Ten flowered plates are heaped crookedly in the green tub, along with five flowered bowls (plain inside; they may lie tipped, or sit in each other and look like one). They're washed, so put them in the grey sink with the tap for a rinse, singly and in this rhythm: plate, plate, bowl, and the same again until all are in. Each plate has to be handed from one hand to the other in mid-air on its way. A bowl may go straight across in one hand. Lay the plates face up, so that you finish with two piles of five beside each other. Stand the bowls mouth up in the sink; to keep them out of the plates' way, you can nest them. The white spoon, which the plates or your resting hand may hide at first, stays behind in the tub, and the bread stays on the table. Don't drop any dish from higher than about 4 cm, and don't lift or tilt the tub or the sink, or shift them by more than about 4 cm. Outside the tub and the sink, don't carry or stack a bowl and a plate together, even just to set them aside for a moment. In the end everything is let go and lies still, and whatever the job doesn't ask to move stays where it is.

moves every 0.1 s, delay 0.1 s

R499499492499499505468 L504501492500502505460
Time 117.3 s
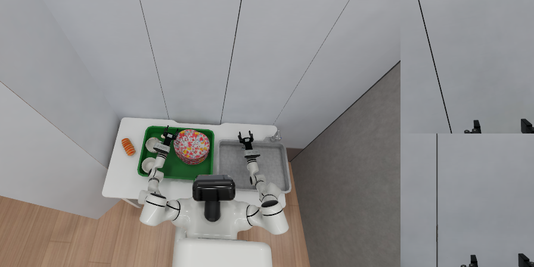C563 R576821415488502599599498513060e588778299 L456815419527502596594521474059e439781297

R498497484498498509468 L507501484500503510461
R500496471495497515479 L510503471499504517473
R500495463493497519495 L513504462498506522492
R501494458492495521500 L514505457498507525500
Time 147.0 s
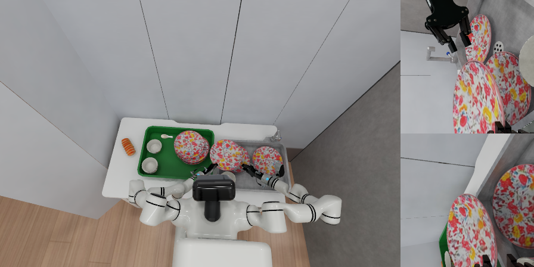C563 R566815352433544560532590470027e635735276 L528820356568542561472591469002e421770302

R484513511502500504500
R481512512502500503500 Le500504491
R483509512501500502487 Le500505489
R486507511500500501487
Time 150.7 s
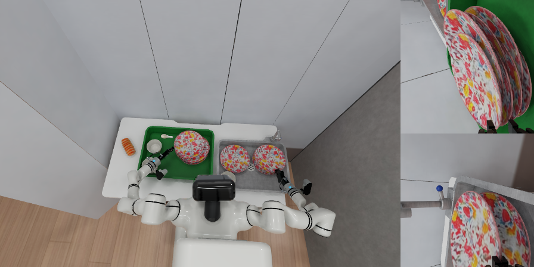C563 R623836353479551583513586451002e631746265 L455834389557538573456589488023e419773286

hold
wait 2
R498510501502501499498 L503502503
R497520502504502497498 L506503506
R495526502504503497498 L508503509
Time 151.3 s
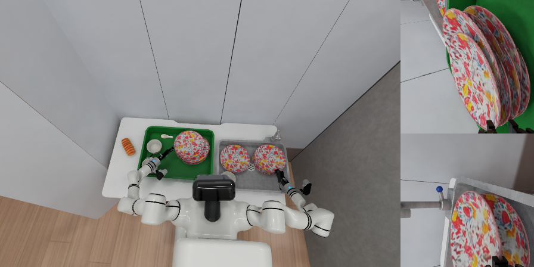C563 R623840354481549585515587453002e629751265 L456834390557538573457589488023e420773287

R495526502504503498498 L508503509
R496520501 L508503509
R497514502 L508503510
R499504502498499500514 L507503510
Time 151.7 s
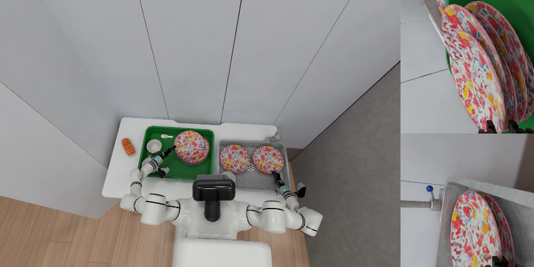C563 R622848354484546587515588456002e624758266 L458836393557538573456589488023e422774291

R498497501496497499512 L507503509
R498494501488490496518 L506504506501500500489
R499496501480484494510 L505504503501500500489
R503492503479481490507 L504502501500500499481
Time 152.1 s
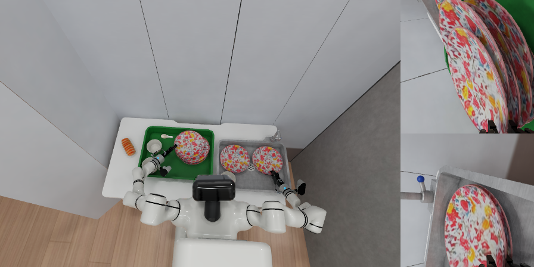C563 R620848354477558578521582446018e628752271 L460838395557537573456589489017e424775293

R505494501479480487500 L502499501500500499486
R504491501487485490500 L501498501500500500495
R505489501494491493500
R504489486496496497500e505483490 L501489499
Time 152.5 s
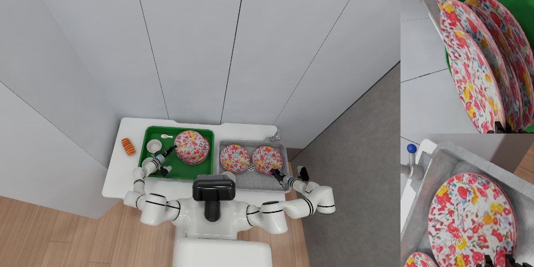C563 R620846352470578554545562435022e634733285 L461837396557537573457589489002e423775293

R505482481e506482477 L501478498
R504467483500500499500 L518474492501504500498
R498452490501500500500 L534476486501507500498
R475453501506496505505 L549482482501510500498
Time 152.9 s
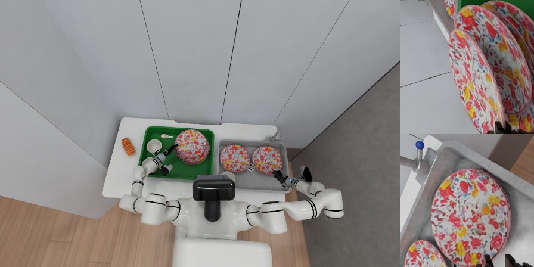C563 R619836348469578554546562436022e636726280 L466830394560537571457590489002e420773289

R456466501508493508505 L553487483501510500498e493494503
R440475499509492511500 L557489482501510499498e495494509
R438478501509492512500 L557487483501511498498
R437480500509492512500 L557487483501511498498
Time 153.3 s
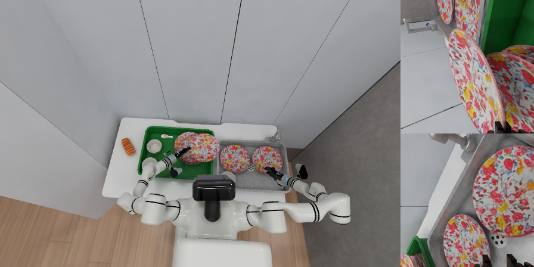C563 R598820349452565559543576452026e636720274 L491825385571536561457590497002e418772290

R436479502510491512500 L558487484501510499498
R439481502509492512500 L557487484501510499498
R443484503509493511500 L553487485501510499498
R458497506505496507500 L540490489501507499498
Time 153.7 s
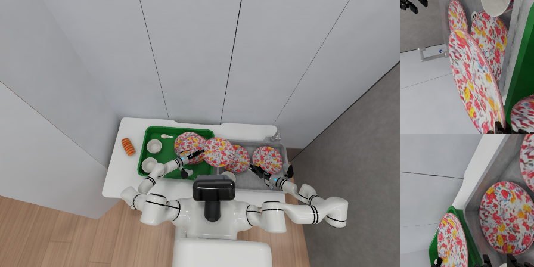C563 R573812350436547560536588469026e636728273 L513821379579535551458591503002e420772296

R473509508501498504500 L530492491501505499498
R488508506 L515495496e501496510
R497504502 L507496498e499496507
R501503500 L501498501
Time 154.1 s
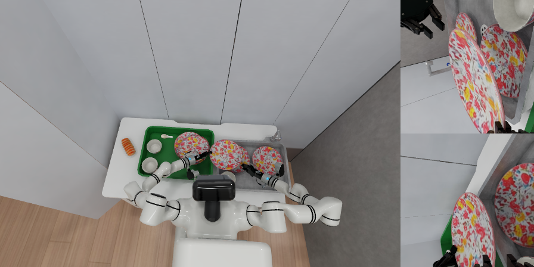C563 R566813352432544559533590470026e635734274 L520820377581534547458591506002e421771300

R501502500 L501498500
R501502500 L501498500
R501502500 L501498500
R501502499 L501498499
hold
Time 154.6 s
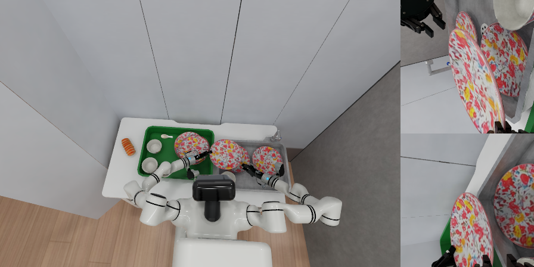C563 R566814352433544559533590470026e635734274 L520819377581534547458591506002e421771301

hold
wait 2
R495503505
R489505511498500501500
R484506515
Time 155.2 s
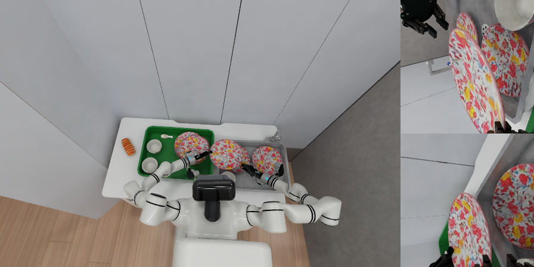C563 R564815353433545559532589468026e634736276 L520819377581534547459591506002e421770301

R483507516499500500500
R485508513499500501487
R487506511500500501487
R493503506500500500477
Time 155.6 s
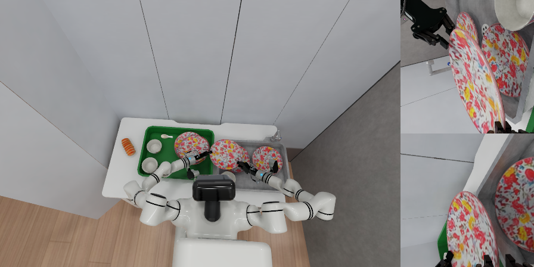C563 R559819358433546558532589467016e633740280 L520819377581534547459591506002e421770301

R497499503500500500484
R499498502500500501494
hold
L500500500500500500522
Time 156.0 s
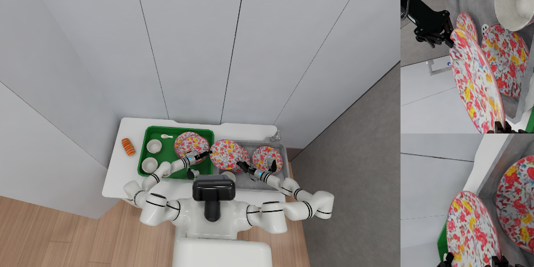C563 R558819359432546558532589467002e633741282 L520819377581534547459591506002e421770301

L500500500500500500522
L490496495500500500517
L479492489
R508506500500502499498 L467495492496493497500
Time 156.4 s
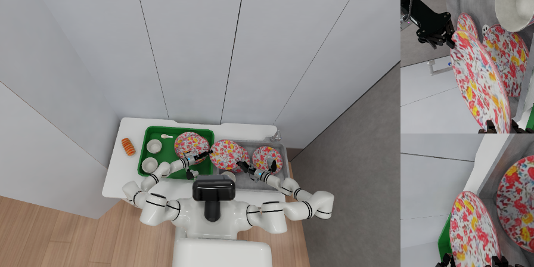C563 R558819359432545558532589467002e633741281 L517817375582534547459591506024e418770297

R515511500500505498498 L461499497492486495500
R526518499499508498498 L460506503488480493500
R532523499498510498498 L462508508486477492500
R532527500498510497498 L463509509485475491500
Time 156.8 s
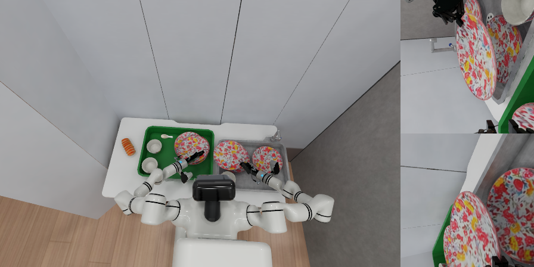C563 R568826359440549564532587463002e632744277 L501817376571534562471594482024e414769286

R526527501499508498498 L464509508486476491500
R514523503499505499498 L464510507486476492500
R504518505 L465510508486476492500
R498508503 L465509508486476492500
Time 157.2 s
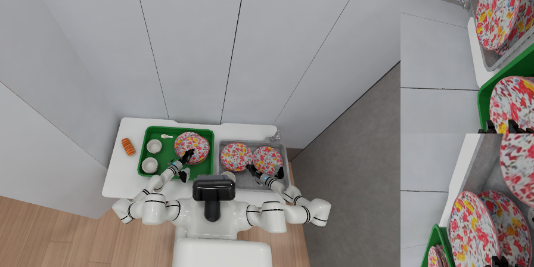C563 R576836360447552567532586459002e630749275 L487821380551540576495590457024e413769278

R498502501 L464509508486476491500
R497498501 L465509507486477491500e507505491
R498498501 L465509508485476492500e509508494
R498499501 L467508507485475490500
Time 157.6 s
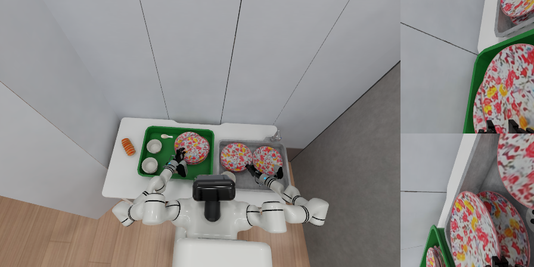C563 R575837360447551567532586460002e629751276 L471824383529551581524578442024e414770277

R498499500 L467507508486477491500
L467507509486477491500
L468506510487477491500
L469506509487477491500e513508519
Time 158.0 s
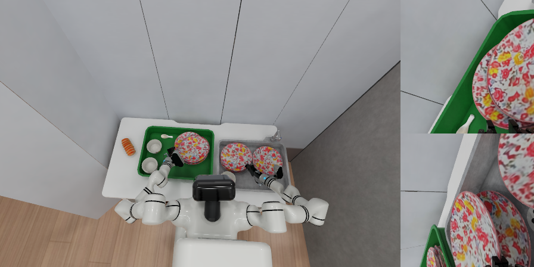C563 R575836361447551567532586460002e629751276 L457828386509565576555560442024e417772281

L468507509486477491500e514507523
L469508508486477491500
L469507509486477491500
L471508509487478492500
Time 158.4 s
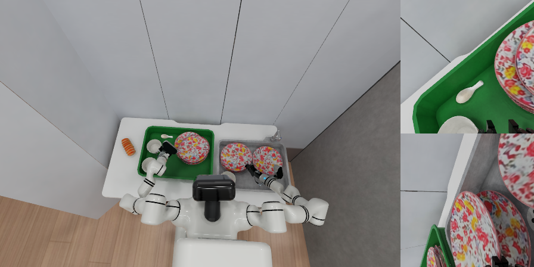C563 R575836360447551567532586460002e629751276 L442831388495579561581539456024e421773291

L472509510488480493500
L483515510492488496500
L491519511497495498500
L499514506
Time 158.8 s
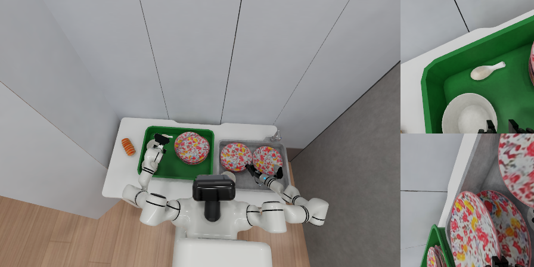C563 R575836361447551567532586460002e629751276 L434837392490586551591529469024e423772301

L500505502
L502500501
hold
hold
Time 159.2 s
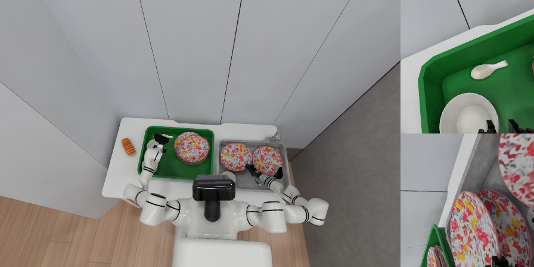C563 R575836361446551567532586460002e628752276 L434838392490586551591529470024e424772302

R500510502501500502498 L500506502
R500520503502501503498 L499512504
R501527502501501503498 L498515505
R499527502501501503498 L498515506
R499522502 L498514505
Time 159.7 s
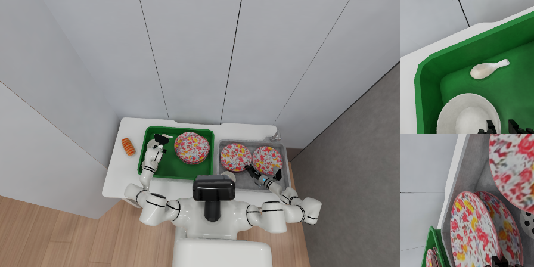C563 R576845362445547569527588462002e624759278 L433843395490586551591528470024e425772302

R498516501 L498514505500500501500
R498505501499498499514 L499509503499500501476
R499497501497496497512 L501503501499501501476
R500495501490489491518 L501500500500501500488
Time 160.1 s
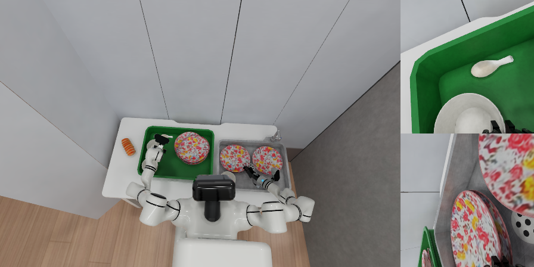C563 R574848362444548567529587461012e622758284 L432847396490586550591529469003e426773304

R501496501485482485510
R505493505486479480507
R506494505487478479500
R507492504493484485500
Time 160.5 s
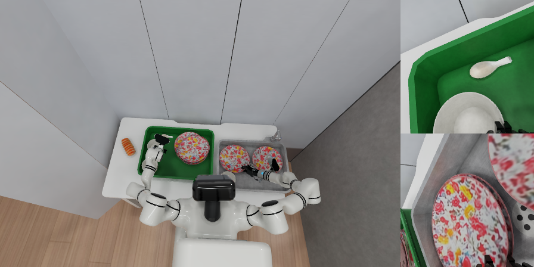C563 R573849358444575536558566453022e626743299 L433847396490586550591529469003e426773304

R507490504498490490500e497478515
R512491491499496495500 L500487500
R515485489 L500474500
R516471490 L513463494501507500498
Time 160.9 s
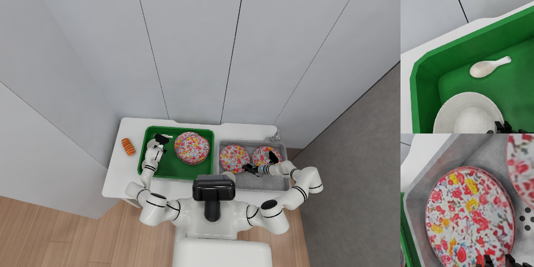C563 R575843357446579530567562458022e626731305 L432842395490586550590529469003e424772303

R512457494 L526460486501515500498
R520456497507507505505 L540466476500523500498
R530461496512513510505e523499435 L546471469500527501498
R541478483510518513500e518516427 L550473467500528500498e490496491
